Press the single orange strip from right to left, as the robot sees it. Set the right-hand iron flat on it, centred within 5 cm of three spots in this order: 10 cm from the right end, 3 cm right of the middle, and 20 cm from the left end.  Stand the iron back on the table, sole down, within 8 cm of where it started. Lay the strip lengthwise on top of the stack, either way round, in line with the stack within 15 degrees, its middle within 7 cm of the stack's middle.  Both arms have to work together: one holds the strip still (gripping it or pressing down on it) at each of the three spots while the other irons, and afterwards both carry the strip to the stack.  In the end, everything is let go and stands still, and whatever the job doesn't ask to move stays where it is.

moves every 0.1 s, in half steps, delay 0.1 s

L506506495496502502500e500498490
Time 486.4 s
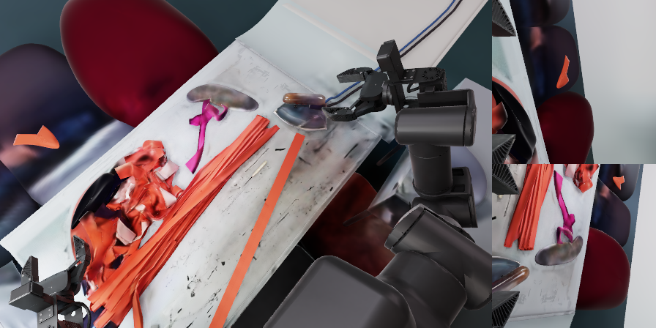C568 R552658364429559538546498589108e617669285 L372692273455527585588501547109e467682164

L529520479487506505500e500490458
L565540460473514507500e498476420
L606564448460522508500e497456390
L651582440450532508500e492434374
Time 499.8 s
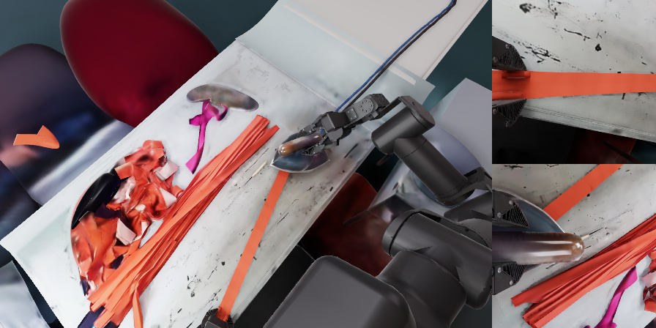C568 R544704346442581492462481590039e631660278 L483728223521586546591500458036e450637123

R497528476
R497532480
R499530480
R502526484
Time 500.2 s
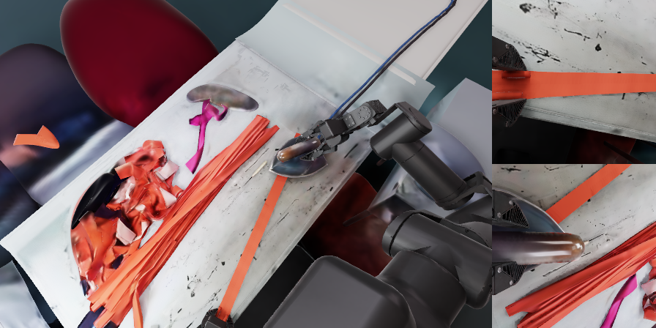C568 R543708343442581492460481590039e631661276 L483728223521586546591500458036e450637123

R501524488
R501522491
R501520491
R501520491
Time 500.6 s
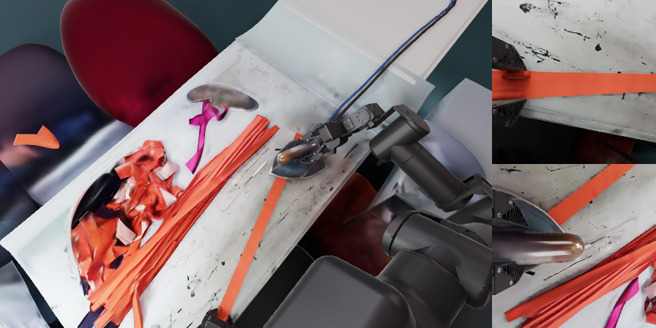C568 R543711342441581491460481590039e631661276 L483728223521586546591500458036e450637123

R501520491
R501518491
R504518491
R504518491
R504518491
R504492491
R504470491
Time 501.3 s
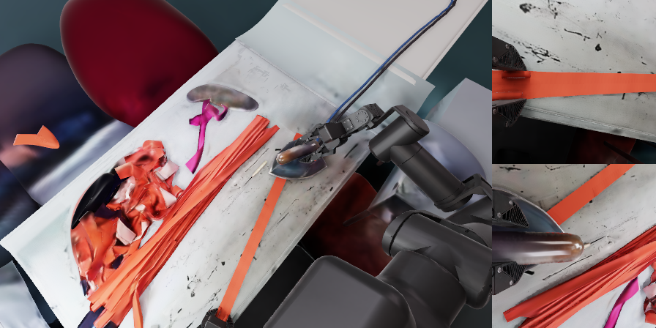C568 R543711342441580491460481590039e631661276 L483728223521586546591500458036e450637123

R484448454497492498490
R457434423500486500490
R446434400499482502490
R449436402499484502490
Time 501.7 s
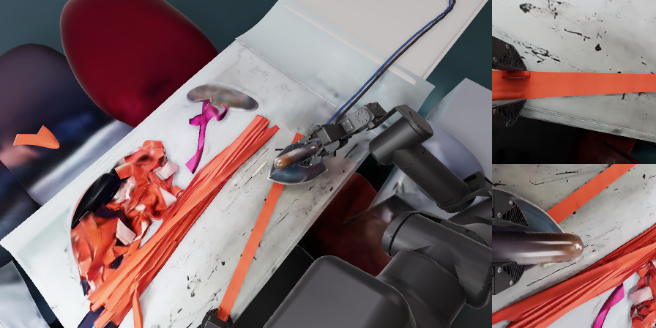C568 R538701333443581488456482588039e632660275 L483728223521586546591500458036e450637123

R465466431500488500490
R480496456500490500490
R489516470
R488514469498496499490
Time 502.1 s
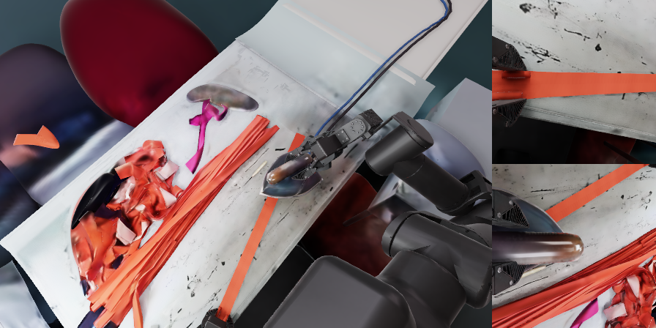C568 R532695322444581484450482585039e633660275 L483728223521586546591500458036e450637123

R486512465497494500490
R487514466497494500490
R487514466
R487512466498494499490
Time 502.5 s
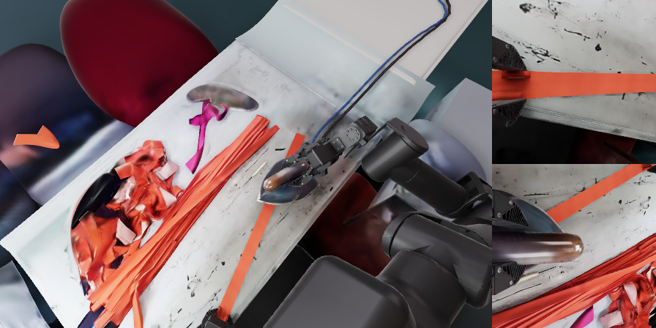C568 R529697317444581483448482584039e633660274 L483728223521586546591500458036e450637123

R487510466498494499490
R486510468500494500490
R486512468499494502490
R487514464497494500490
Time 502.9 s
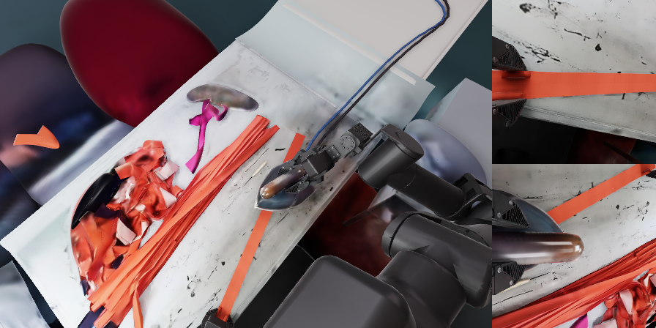C568 R527699312444581481446482582039e633660274 L483728223521586546591500458036e450637123

R487512464498494499490
R487510464498494499490
R486512465497494500490
R486510468497494500490
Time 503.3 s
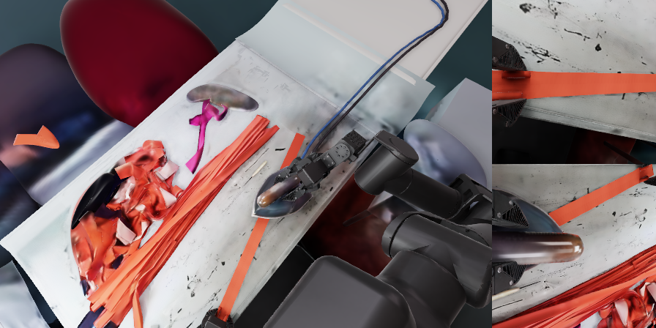C568 R524702307445581480443482581039e633660274 L483728223521586546591500458036e450637123

R486510468498494499490
R485508470500494500490
R484508467499494502490
R484508464499494502490
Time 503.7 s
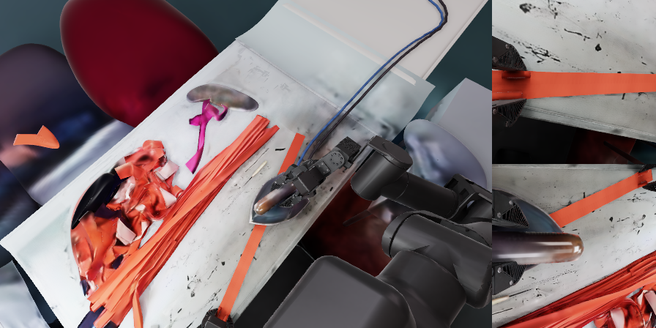C568 R522704303446581478441482579039e633660274 L483728223521586546591500458036e450637123

R484508464499494502490
R484508464499492502490
R486508465498492499490
R486506468500494500490
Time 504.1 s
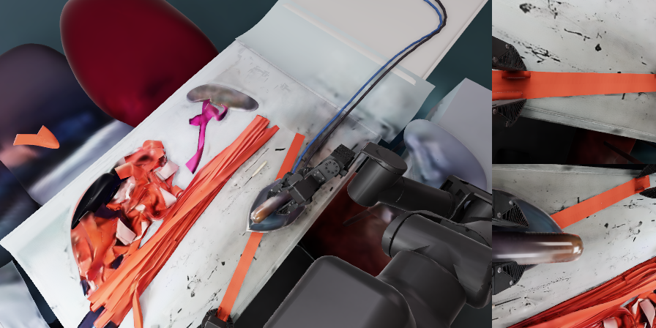C568 R519706297447581476439483577039e632661275 L483728223521586546591500458036e450637123

R487512474
R491522479
R494522481
R498516486
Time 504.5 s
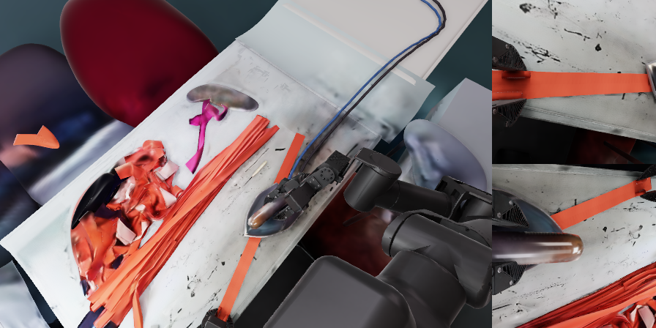C568 R517709295447581476438482576039e632661275 L483728223521586546591500458036e450637123

R499514487
R501516488
R501518488
R503520490
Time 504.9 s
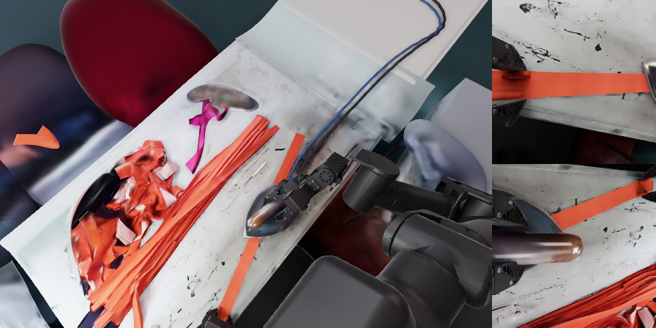C568 R517710294446581476437480575039e632661275 L483728223521586546591500458036e450637123

R504520488
R505518489
R505518489495502497490
R505518489495502497490
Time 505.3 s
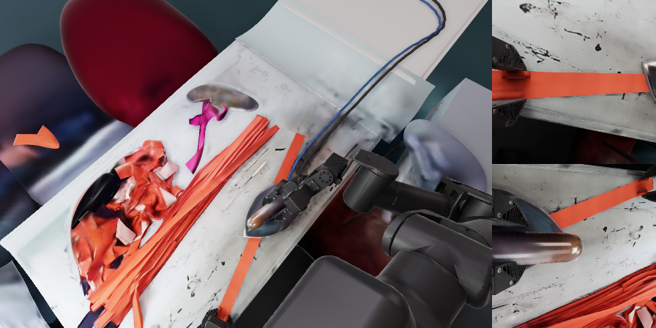C568 R516710294446581476437480575039e632661275 L483728223521586546591500458036e450637123

R505518489495500497490
R508494489
R508472489
R484450454497492498490
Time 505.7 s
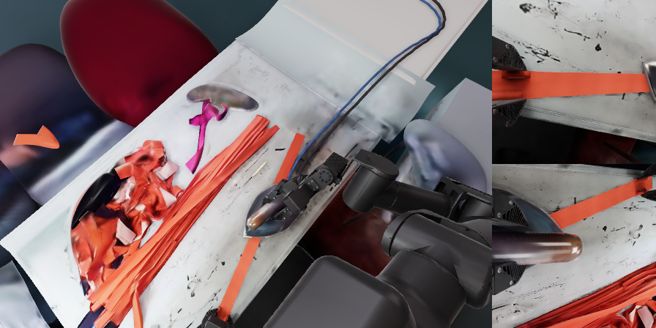C568 R517710294447581476438482576039e631662276 L483728223521586546591500458036e450637123

R451434424499482502490
R436426400499474504490
R437428402499476504490
R460454442502484504490
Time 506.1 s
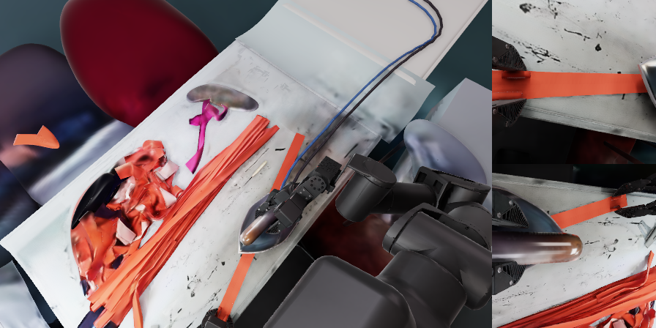C568 R509699281451582470430484570039e624663285 L483728223521586546591500458036e450637123

R483480473500490503490
R498498496
hold
R501500496
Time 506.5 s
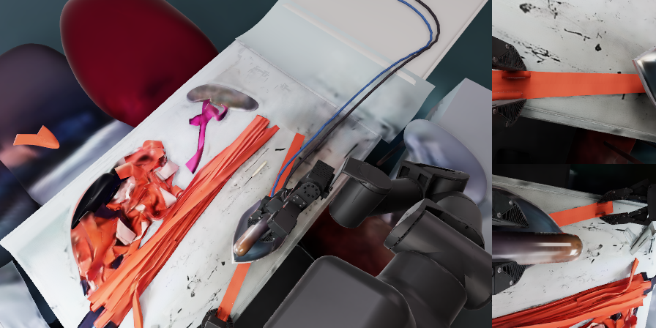C568 R506695276451581468427483566039e617665291 L483728223521586546591500458036e450637123

R501500496
R501500496
R501500496
R501500496
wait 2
R494504488
R488510482500496500490
R485512477499494502490
R483514483502496501490
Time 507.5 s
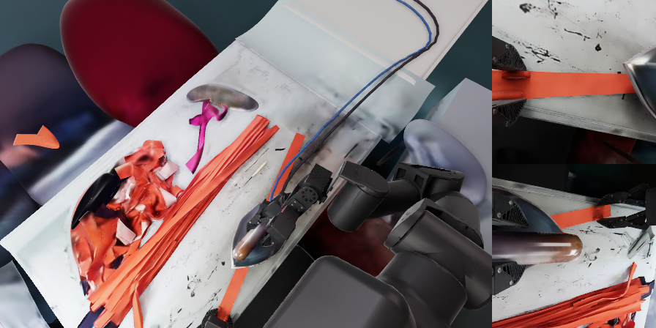C568 R505696273452581466426483565039e616666292 L483728223521586546591500458036e450637123

R483514483502496501490
R486512482500494500490
R486512482
R483512483500496500490e480518491
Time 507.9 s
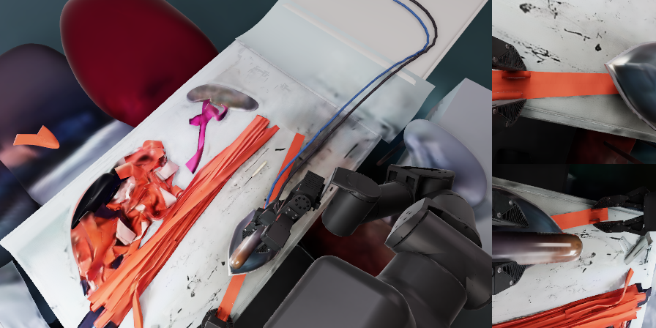C568 R502699269453581465423483562039e613668292 L483728223521586546591500458036e450637123

R482514480500494500490e479520488
R483514478
R485514480500496500490
R487512481500494500490
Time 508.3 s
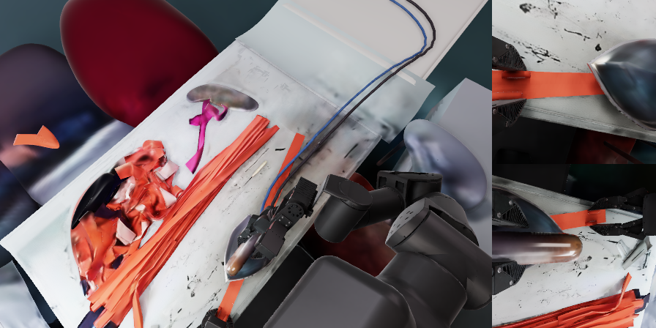C568 R499701265455581463421483559039e609671291 L483728223521586546591500458036e450637123

R486512482
R483512483499496502490
R482514480499494502490
R483514478
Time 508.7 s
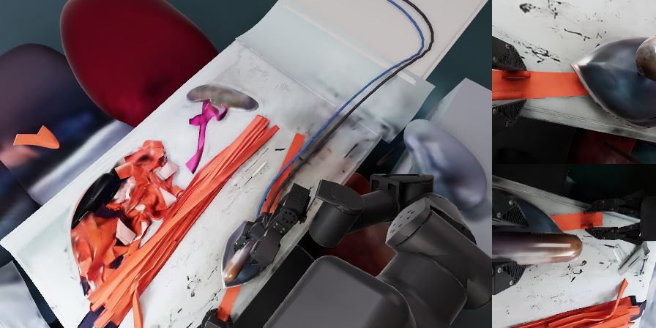C568 R497704261456581461419483556039e606673290 L483728223521586546591500458036e450637123

R483514478500496500490
R484512481500494500490
R488518489
R492524494e500510483
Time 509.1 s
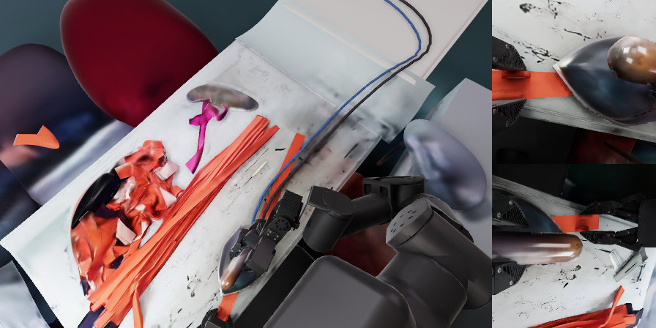C568 R494708257457581460417483553039e603675289 L483728223521586546591500458036e450637123

R496522495e504508481
R499518494
R500516497
R501518498
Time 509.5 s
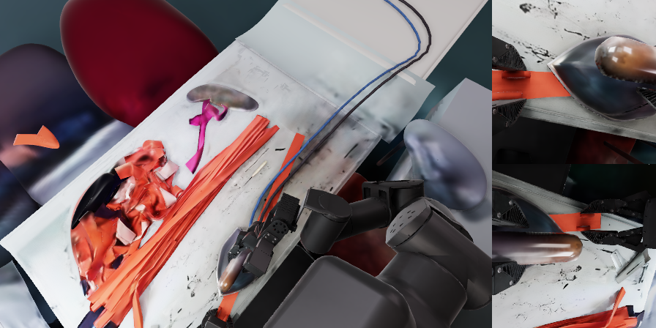C568 R493710256457581460417481553039e603676287 L483728223521586546591500458036e450637123

R503520500
R504520501
R504522501
R506520502
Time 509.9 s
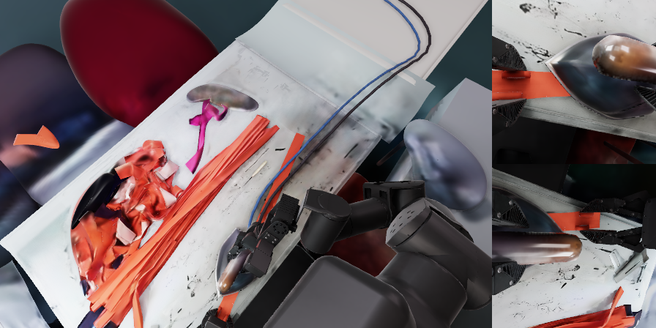C568 R492710256456580460417480552039e604676287 L483728223521586546591500458036e450637123

R506520502499504494490
R506520502499504494490
R509520501
R509496501
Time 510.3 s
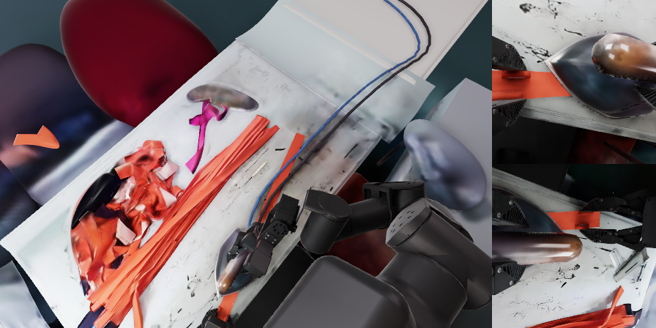C568 R492710256455580460417480553039e604676287 L483728223521586546591500458036e450637123

R509474501
R507432517
R500394534
R500382559503500507490
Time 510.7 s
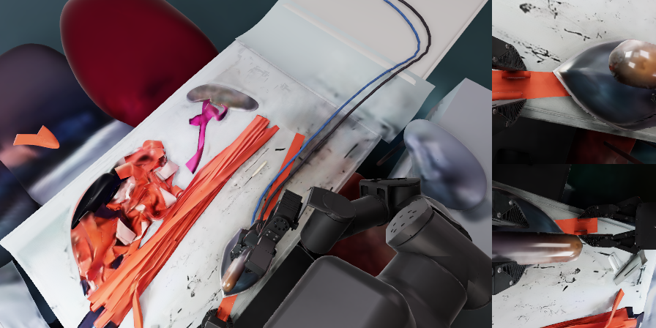C568 R495703257459582459417486553039e601675290 L483728223521586546591500458036e450637123

R506390571504500505490
R519404584
R523408592504504505490e514448559
R530418600502506504490e533444550
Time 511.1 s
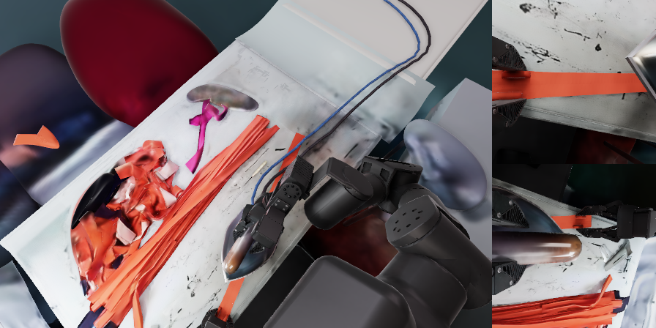C568 R499682269459581457416485551039e597670299 L483728223521586546591500458036e450637123

R536426609506506502490
R549434604504508501490
R567438589502508501490
R575440581500512500490e574452499
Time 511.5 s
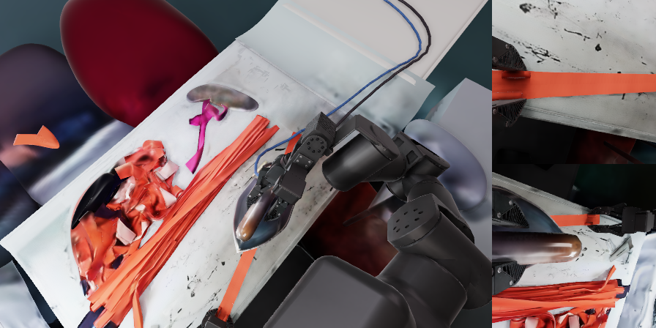C568 R508667286458581459416483551039e605662305 L483728223521586546591500458036e450637123

R575440585500516500490e582440499
R575440588503528500490
R576440586503540500490
R578438580500542500490e573448473
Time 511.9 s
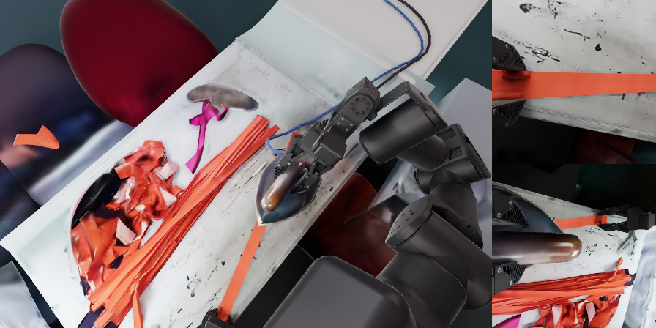C568 R523655300453581464423482561039e619653303 L483728223521586546591500458036e450637123

R579438578500540500490
R580438584500542500490
R580438581500542500490
R581436580500540500490
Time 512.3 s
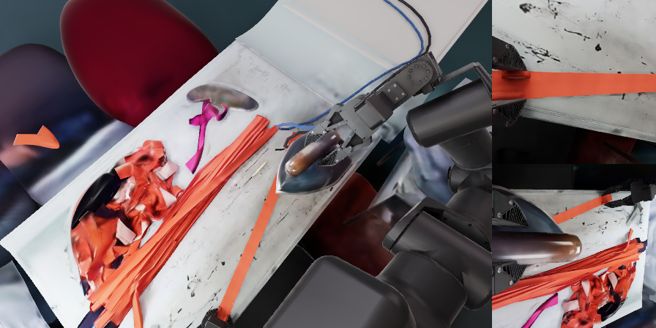C568 R539643313446581477441482579039e631644297 L483728223521586546591500458036e450637123

R581434580500540500490
R581434580498540499490
R582434578499540502490
R580434577499540502490
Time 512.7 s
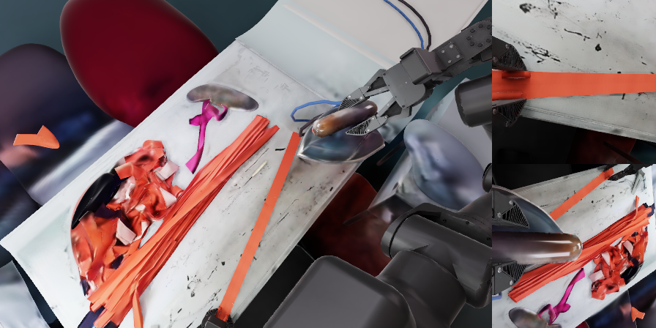C568 R554631328442581492463482591039e640632292 L483728223521586546591500458036e450637123

R580434577499540502490
R582432575500540500490
R582432575500540500490
R582432575502540501490
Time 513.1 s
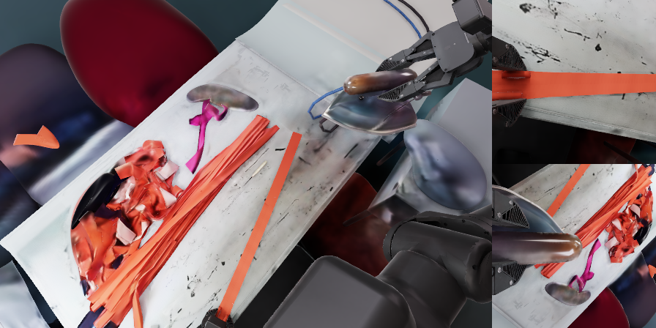C568 R572617343443582509491483598039e645619286 L483728223521586546591500458036e450637123

R582432575500540503490
R582432575500538503490
R580432574499538502490
R580432574499540502490
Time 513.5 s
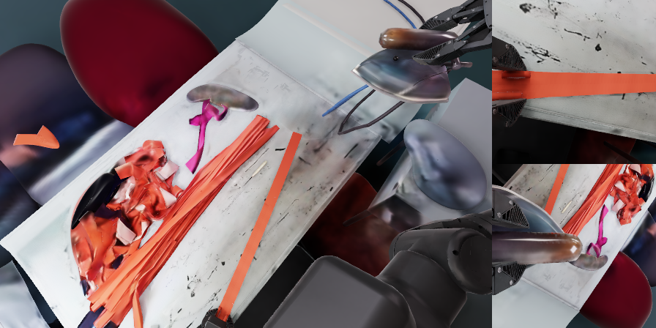C568 R586606356446581522513482598039e646608285 L483728223521586546591500458036e450637123

R580432574500540503490
R581434572500538503490
R582434571500538503490
R550458543500524503490
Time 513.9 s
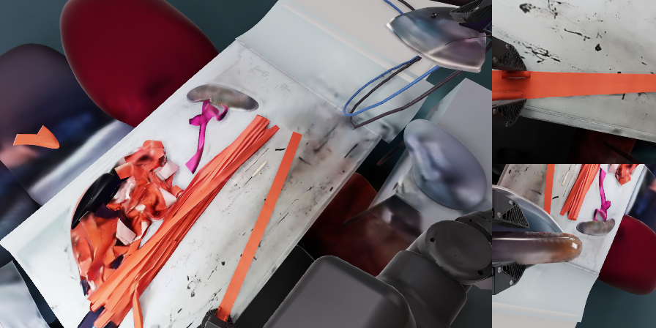C568 R602594370454582535538483591039e644595286 L483728223521586546591500458036e450637123

R516482516500508503490
R502494501
R505490503
R506490502
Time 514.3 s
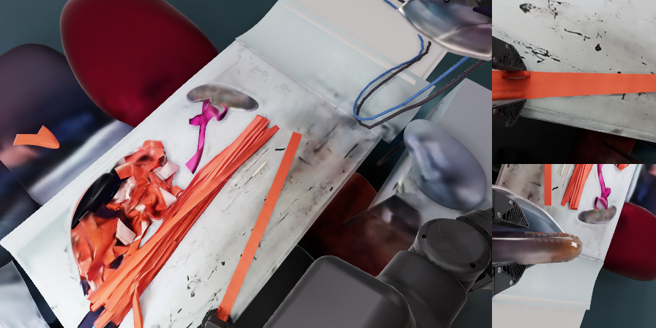C568 R606592373456582537543483589039e642591287 L483728223521586546591500458036e450637123

R506490502
R506494502
R503494502
R502496501
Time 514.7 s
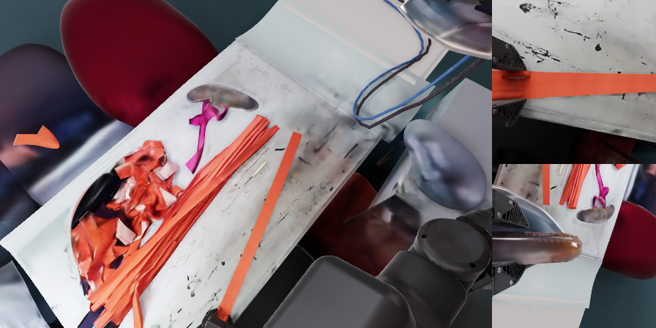C568 R606590374456581538544483588039e642591287 L483728223521586546591500458036e450637123

hold
hold
hold
R497506508e499500502
R485522524500498493490e495500511
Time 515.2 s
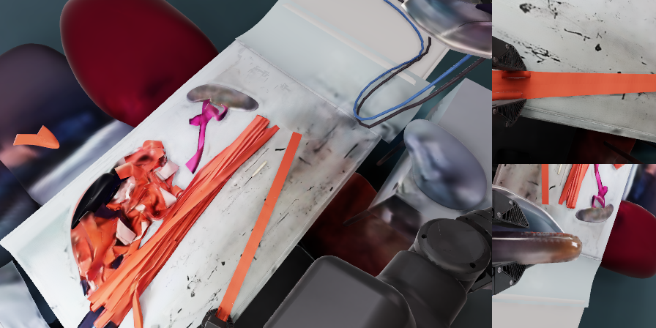C568 R606590374455581538544483588039e642591287 L483728223521586546591500458036e450637123

R469548544499492487490e487502525
R449574562499486484490e481506538
R434602576497482483490e476510547
R420626581497478483490e469516554
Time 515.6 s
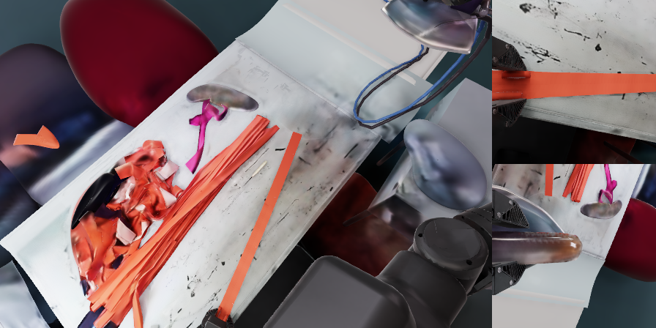C568 R598603387461584537535477591039e638593294 L483728223521586546591500458036e450637123

R408650582496476485490e467524557
R396670573496476488490e463532559
R391690560496476492490e463540555
R388702540495478497490e464550551
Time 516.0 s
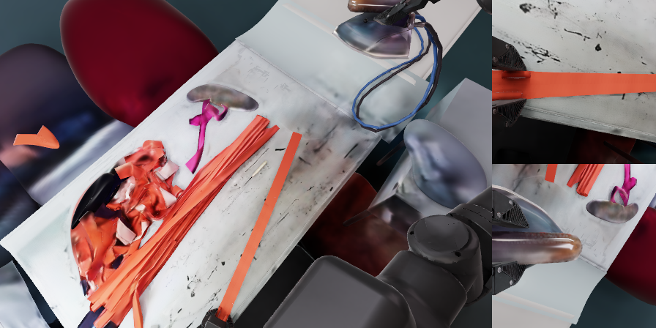C568 R580630401462587532520474595039e632597304 L483728223521586546591500458036e450637123

R392710521496482502490e469558544
R397708500494486508490e472562536
R408698481492490511490e475564529
R420682470494494513490e479560519
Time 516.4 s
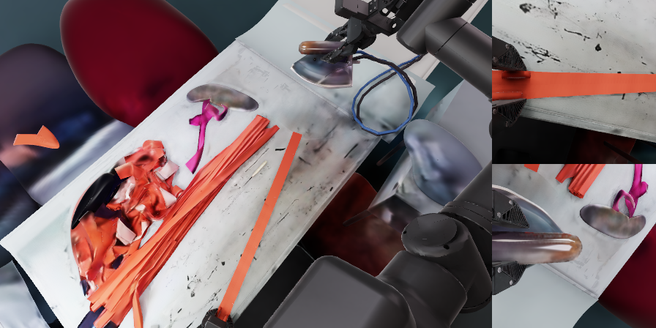C568 R558671406456586526511476597039e626609312 L483728223521586546591500458036e450637123

R434656465494498515490e484556513
R446630462495502514490e488554506
R465612460493504510490e492550501
R473582466493504510490e496536499
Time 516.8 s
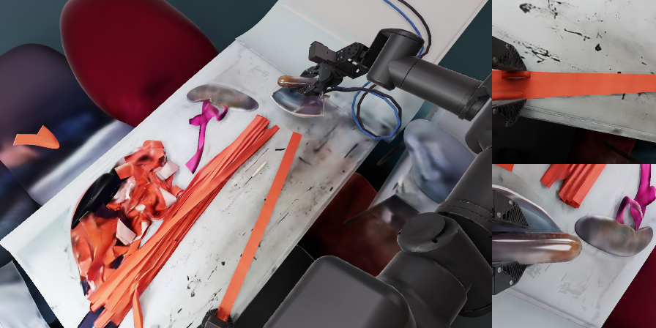C568 R547702400449583524513480597039e623619315 L483728223521586546591500458036e450637123

R479542478497502508490e498520499
R486508492e500506500
R492502494
R491500491
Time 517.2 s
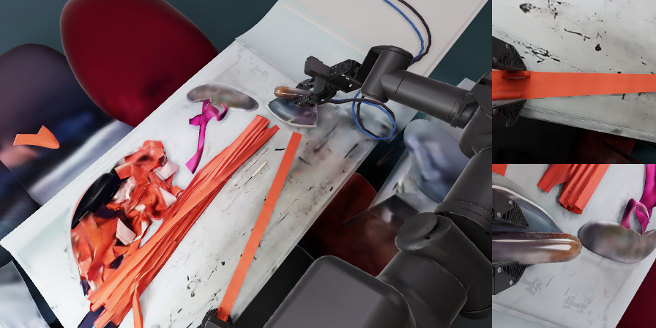C568 R544710398447581524516481597039e622624314 L483728223521586546591500458036e450637123

R491500491
R491500491
R491500491
R493500493
R495500494
R496500495
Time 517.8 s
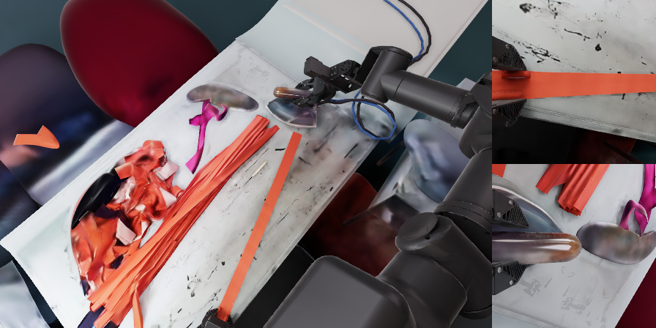C568 R544710397447581524516482597039e622624314 L483728223521586546591500458036e450637123

R497500498
hold
hold
hold
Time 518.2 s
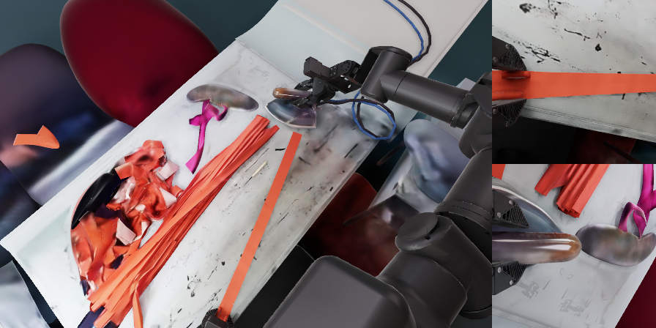C568 R543710397446581523515482597039e622624314 L483728223521586546591500458036e450637123

hold
R502506501
R502512501
R503510500500500500522
R504508498498500499522
R507510497498500499519
R510514497498500496508
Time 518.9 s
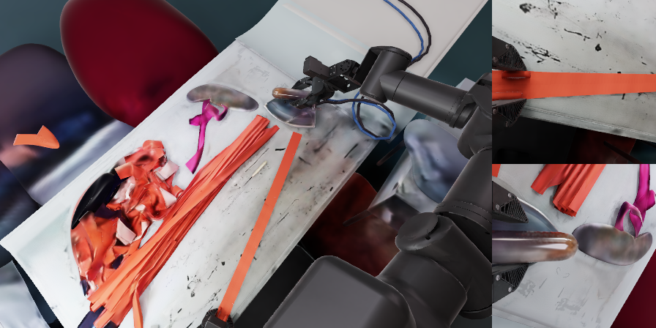C568 R542709397445580524515482597055e622624315 L483728223521586546591500458036e450637123

R511516495
R509516494
R508512496
R505510496
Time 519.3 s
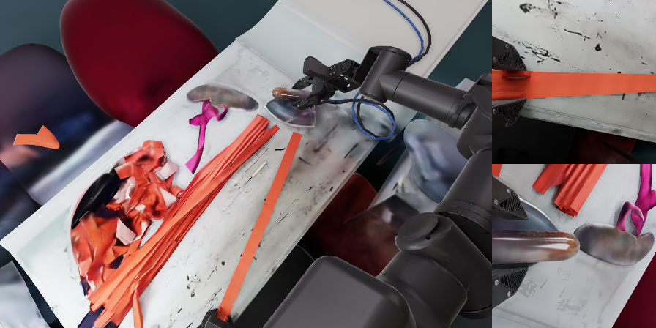C568 R542710397445581523515482597059e622625315 L483728223521586546591500458036e450637123

R504506498
R502504497
R500454490
R497406483
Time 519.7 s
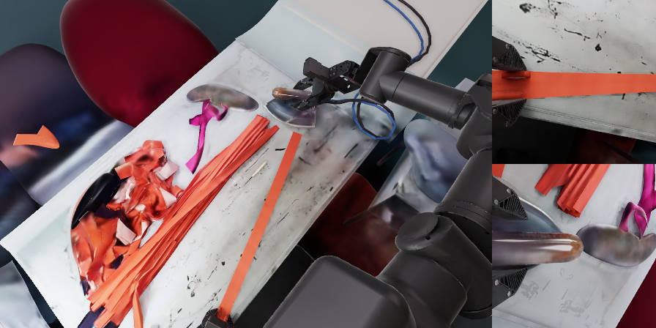C568 R543710396446581522515483597059e622623314 L483728223521586546591500458036e450637123

R498414482503486495500
R501454474504472491500
R502476467504468488500
R502476467502466487500
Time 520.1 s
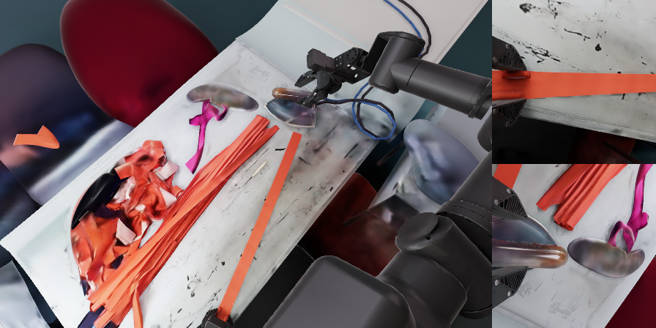C568 R544697391448584516502482598059e625614313 L483728223521586546591500458036e450637123

R499474467502466487500
R497472473503468490500
R498472472503468490500
R498472472504468488500
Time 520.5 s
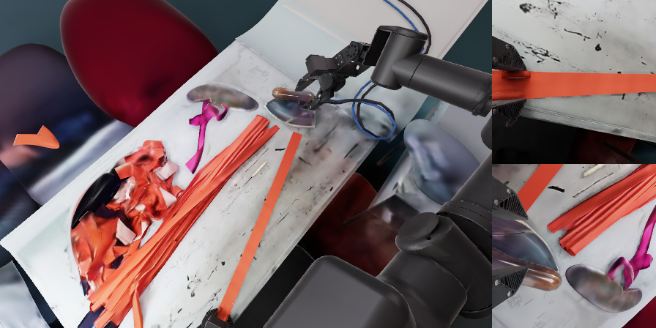C568 R545694383454589505476482595059e625612313 L483728223521586546591500458036e450637123

R498472472504466488500
R496472470503466490500
R496482485502482497500
R494488498
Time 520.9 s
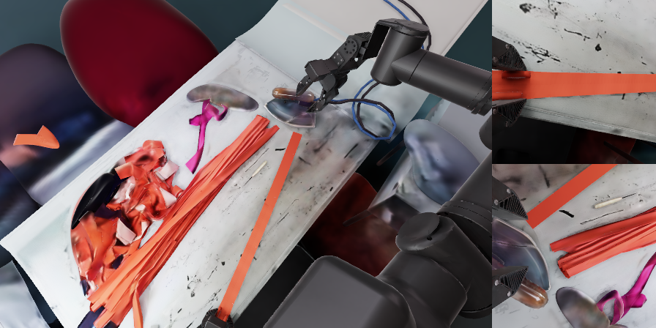C568 R545690377462592496453484587059e625612313 L483728223521586546591500458036e450637123

R497494500
hold
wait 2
R500510497501496498500e498510503
R500540490501486496500e494528505
